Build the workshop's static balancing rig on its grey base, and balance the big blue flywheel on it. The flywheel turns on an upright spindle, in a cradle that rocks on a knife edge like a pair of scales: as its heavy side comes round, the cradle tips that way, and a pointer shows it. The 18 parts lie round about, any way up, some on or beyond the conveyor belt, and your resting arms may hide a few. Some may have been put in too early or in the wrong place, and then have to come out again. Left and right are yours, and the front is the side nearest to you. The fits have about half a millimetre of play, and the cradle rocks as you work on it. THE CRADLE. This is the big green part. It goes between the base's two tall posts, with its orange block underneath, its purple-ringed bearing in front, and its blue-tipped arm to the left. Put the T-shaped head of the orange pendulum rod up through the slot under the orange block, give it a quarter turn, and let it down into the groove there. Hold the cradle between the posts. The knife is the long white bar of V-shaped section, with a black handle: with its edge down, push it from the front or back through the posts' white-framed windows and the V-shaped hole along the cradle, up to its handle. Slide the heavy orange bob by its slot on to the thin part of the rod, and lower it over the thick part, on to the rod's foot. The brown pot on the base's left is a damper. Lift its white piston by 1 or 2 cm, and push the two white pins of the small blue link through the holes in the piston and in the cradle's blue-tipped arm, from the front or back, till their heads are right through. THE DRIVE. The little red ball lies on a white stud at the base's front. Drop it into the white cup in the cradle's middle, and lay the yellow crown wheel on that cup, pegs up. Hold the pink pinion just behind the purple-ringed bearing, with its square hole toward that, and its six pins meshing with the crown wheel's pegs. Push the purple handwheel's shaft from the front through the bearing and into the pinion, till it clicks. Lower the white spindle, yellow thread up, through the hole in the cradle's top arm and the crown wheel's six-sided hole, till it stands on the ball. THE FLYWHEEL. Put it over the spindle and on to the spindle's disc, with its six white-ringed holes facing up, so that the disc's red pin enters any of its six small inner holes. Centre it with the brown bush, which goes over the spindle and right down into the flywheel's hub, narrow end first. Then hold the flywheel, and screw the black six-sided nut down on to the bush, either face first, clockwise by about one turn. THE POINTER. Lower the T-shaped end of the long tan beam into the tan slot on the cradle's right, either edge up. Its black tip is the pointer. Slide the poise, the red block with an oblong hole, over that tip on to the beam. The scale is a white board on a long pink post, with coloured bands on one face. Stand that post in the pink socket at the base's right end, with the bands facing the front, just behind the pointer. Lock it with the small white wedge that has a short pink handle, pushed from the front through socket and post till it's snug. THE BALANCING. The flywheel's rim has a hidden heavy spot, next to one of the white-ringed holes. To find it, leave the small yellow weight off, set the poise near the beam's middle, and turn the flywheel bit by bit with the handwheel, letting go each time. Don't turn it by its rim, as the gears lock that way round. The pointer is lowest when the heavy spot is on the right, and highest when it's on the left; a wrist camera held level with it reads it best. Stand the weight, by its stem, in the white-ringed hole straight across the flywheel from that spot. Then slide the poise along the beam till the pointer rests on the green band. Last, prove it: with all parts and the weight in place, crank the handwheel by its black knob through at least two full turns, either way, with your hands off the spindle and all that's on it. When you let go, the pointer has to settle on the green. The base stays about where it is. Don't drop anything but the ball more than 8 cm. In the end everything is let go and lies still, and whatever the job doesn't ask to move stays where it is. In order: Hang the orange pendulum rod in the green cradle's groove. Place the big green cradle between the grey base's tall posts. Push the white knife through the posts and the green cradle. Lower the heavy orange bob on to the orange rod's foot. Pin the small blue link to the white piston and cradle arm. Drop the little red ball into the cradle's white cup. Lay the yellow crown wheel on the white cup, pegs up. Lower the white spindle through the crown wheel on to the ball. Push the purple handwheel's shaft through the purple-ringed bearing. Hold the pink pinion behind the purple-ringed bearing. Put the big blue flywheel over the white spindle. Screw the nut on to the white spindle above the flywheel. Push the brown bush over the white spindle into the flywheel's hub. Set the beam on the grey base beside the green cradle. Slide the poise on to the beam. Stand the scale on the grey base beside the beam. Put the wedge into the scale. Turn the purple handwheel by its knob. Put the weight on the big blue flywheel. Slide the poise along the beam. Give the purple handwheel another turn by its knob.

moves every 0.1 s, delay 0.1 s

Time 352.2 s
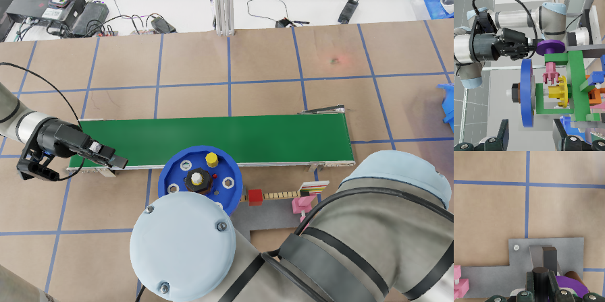C566 R489634254500600500400500492017 L443630301592490463511599501048

R481493499
R481496499
R481498499
R481500499
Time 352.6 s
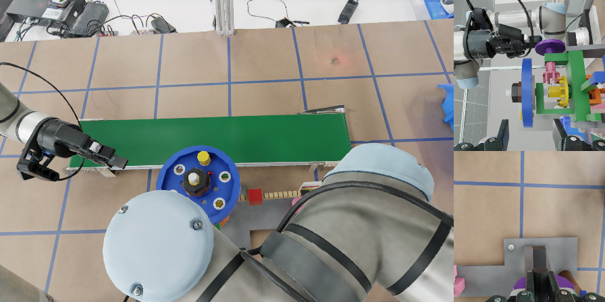C566 R485632254500600500400500492017 L443630301592490463511599501048

R481502499
R481505499
R482507499
R483509499
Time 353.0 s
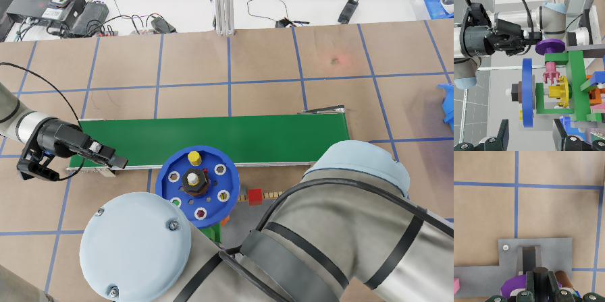C566 R481633254500600500400500492017 L443630301592490463511599501048

R484512499
R487514499
R489515500
R493516500
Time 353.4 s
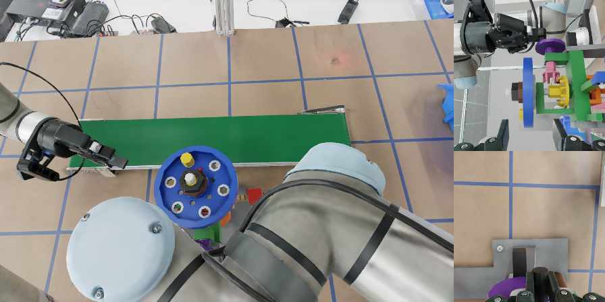C566 R478636253500600500400500492017 L443630301592490463511599501048

R497518500
R501518500
R504517500
R507516500
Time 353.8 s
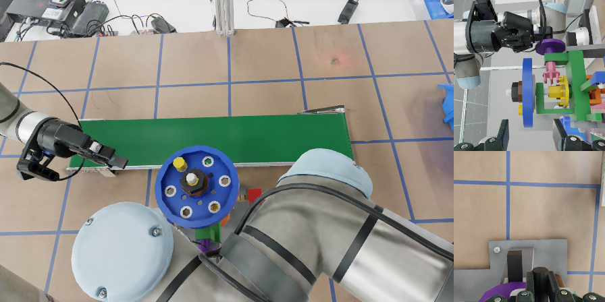C566 R478640253500600500400500492017 L443630301592490463511599501048

R509515501
R511514501
R512513501
R513512501
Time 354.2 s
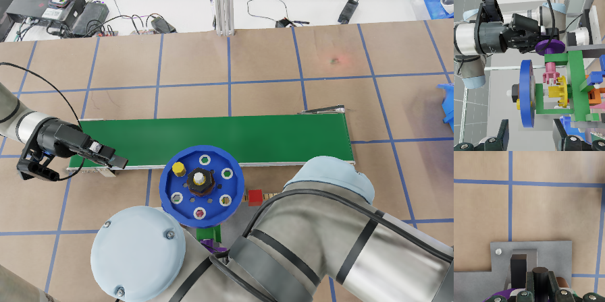C566 R480643254500600500400500492017 L443630301592490463511599501048

R513511501
R513509501
R513508501
R510505501
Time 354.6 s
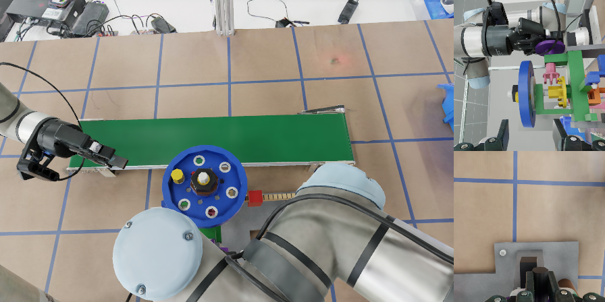C566 R484646254500600500400500492017 L443630301592490463511599501048

R506503500
R503502500
hold
hold
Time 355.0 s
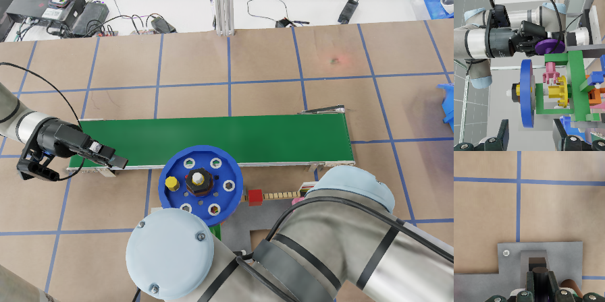C566 R485646254500600500400500492017 L443630301592490463511599501048

R504502500
R507502500
R511501500
R514500501
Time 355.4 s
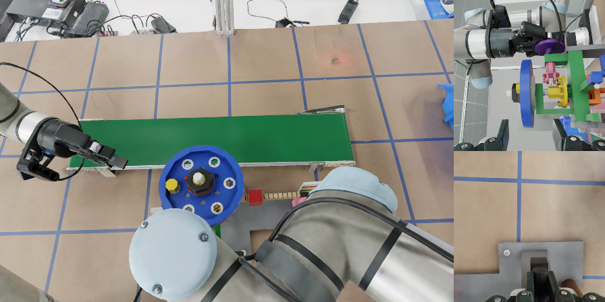C566 R486646254500600500400500492017 L443630301592490463511599501048

R516498501
R517496501
R516494501
R515491501
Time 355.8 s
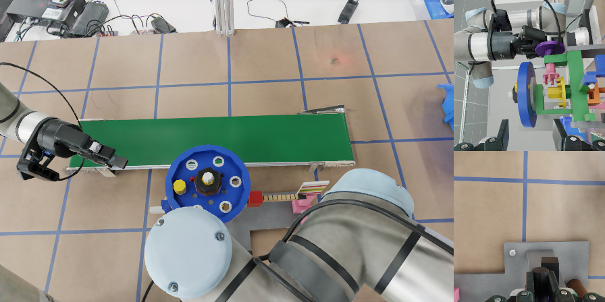C566 R490646254500600500400500492017 L443630301592490463511599501048

R513489500
R511487500
R508485500
R505483500
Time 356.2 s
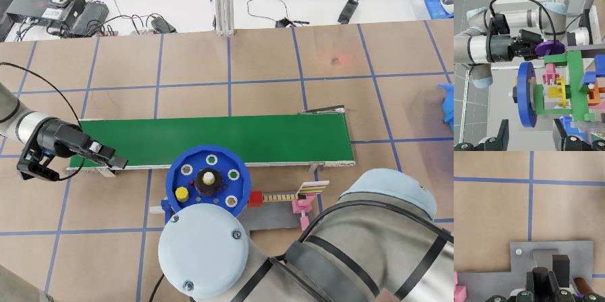C566 R493643254500600500400500492017 L443630301592490463511599501048

R501482500
R498481500
R494482500
R492482500
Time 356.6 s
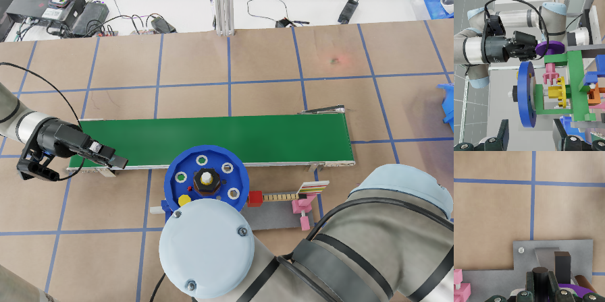C566 R494639255500600500400500492017 L443630301592490463511599501048

R489484499
R487485499
R486487499
R485488499
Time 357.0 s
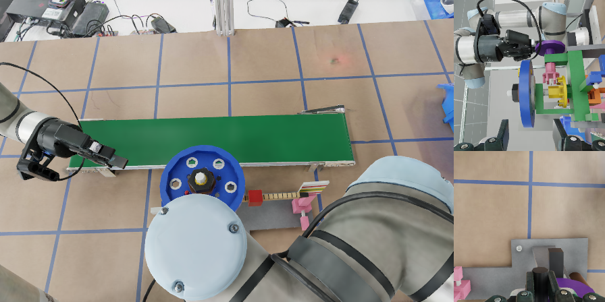C566 R491635254500600500400500492017 L443630301592490463511599501048

R484489499
R483490499
R482492499
R481493499
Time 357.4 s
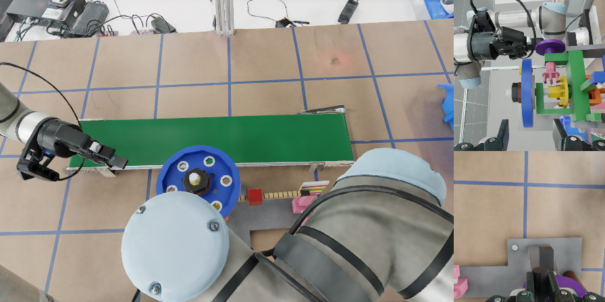C566 R487633254500600500400500492017 L443630301592490463511599501048

R480496499
R480498499
R480501499
R480503499
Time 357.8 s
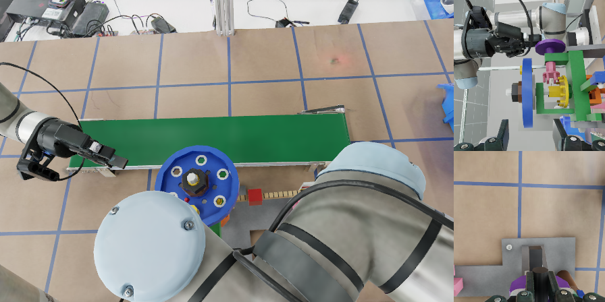C566 R484632254500600500400500492017 L443630301592490463511599501048

R481506499
R482508499
R484511499
R487513499
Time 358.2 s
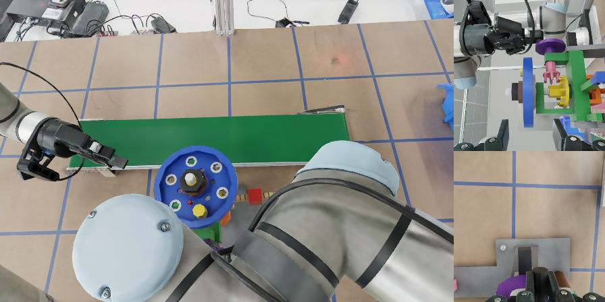C566 R480634253500600500400500492017 L443630301592490463511599501048

R492515500
R496516500
R500517500
R502516500
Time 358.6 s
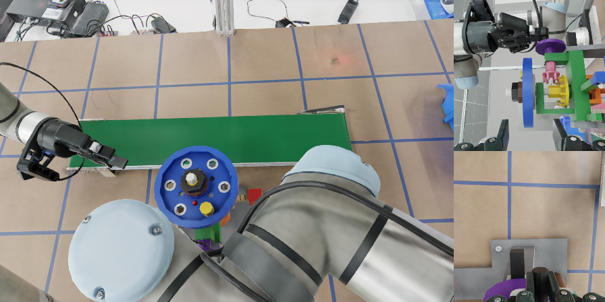C566 R478638253500600500400500492017 L443630301592490463511599501048

R502512500
R501509501
R500505500500500500523
R500503500500500500523
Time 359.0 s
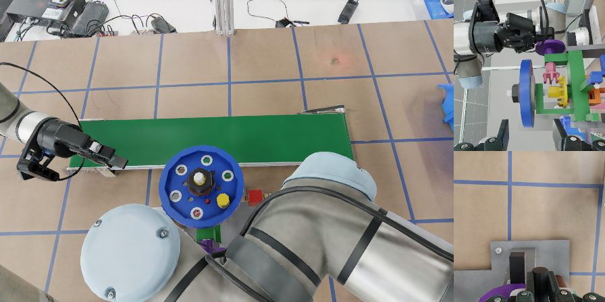C566 R479640253500600500400500492017 L443630301592490463511599501048

R499502500500500500523
R499501500500500500523
R499501501500500500519
hold
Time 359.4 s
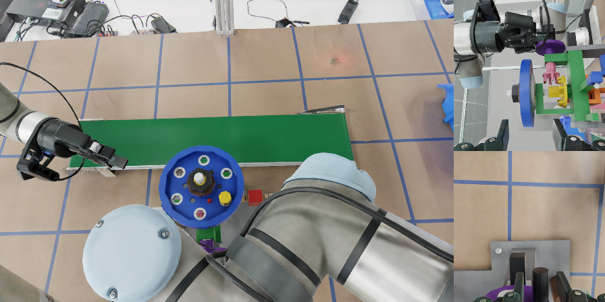C566 R479640253500600500400500492040 L443630301592490463511599501048

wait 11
R501496495
R501493490
R502485482
R503479476
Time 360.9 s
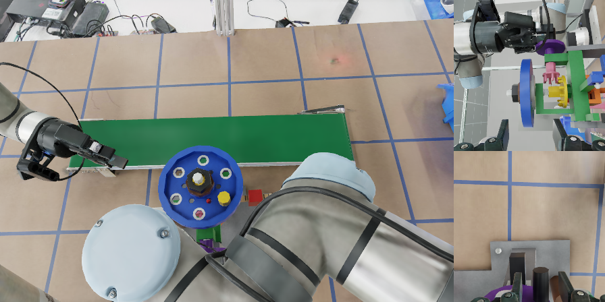C566 R479639252500600500400500492040 L443630301592490463511599501048

R508469476
R513461478
R517455481
R519451484
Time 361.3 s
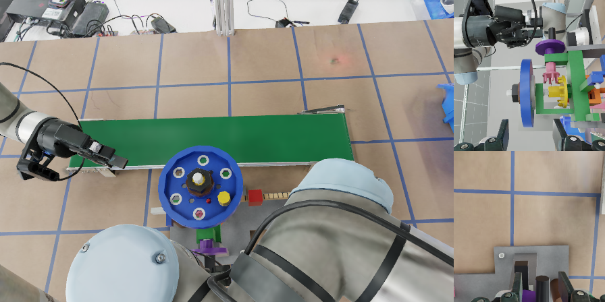C566 R481631247500600500400500492040 L443630301592490463511599501048

R517458488
R514465491
R509477494
R506486497
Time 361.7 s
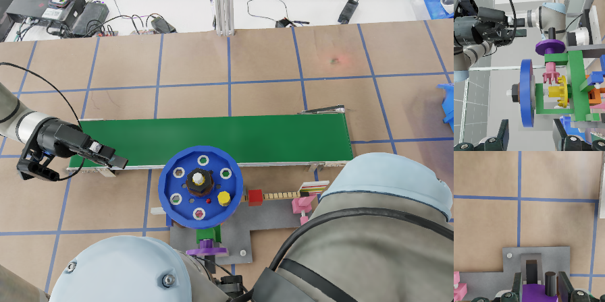C566 R485622244500600500400500492040 L443630301592490463511599501048

R503493498
R502496499
R501498500
hold
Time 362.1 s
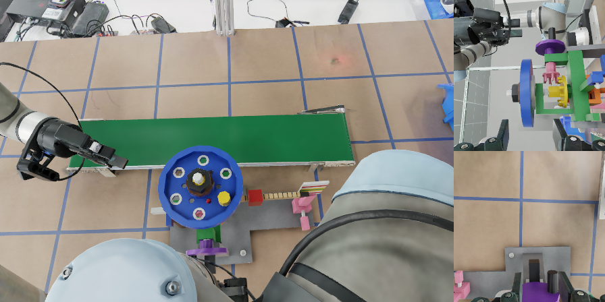C566 R485621244500600500400500492040 L443630301592490463511599501048

hold
hold
hold
hold
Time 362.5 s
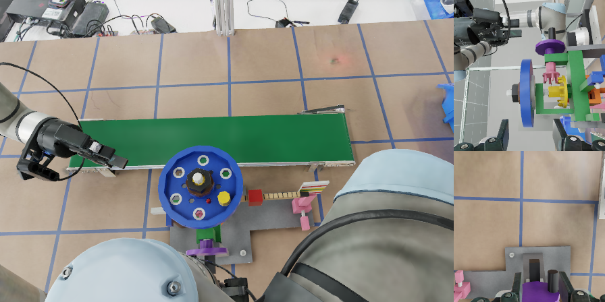C566 R485620244500600500400500492040 L443630301592490463511599501048

hold
hold
hold
hold
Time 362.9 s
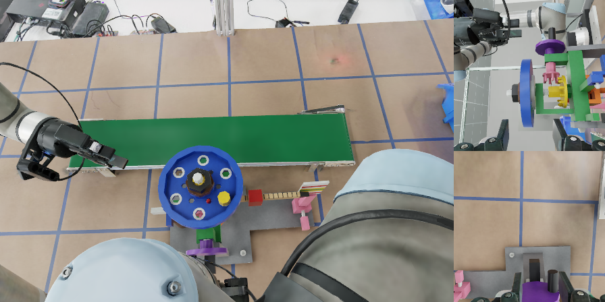C566 R485620244500600500400500492040 L443630301592490463511599501048

hold
hold
hold
hold
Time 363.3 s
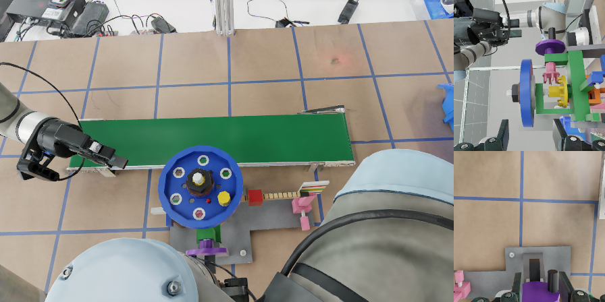C566 R486620244500600500400500492040 L443630301592490463511599501048

done
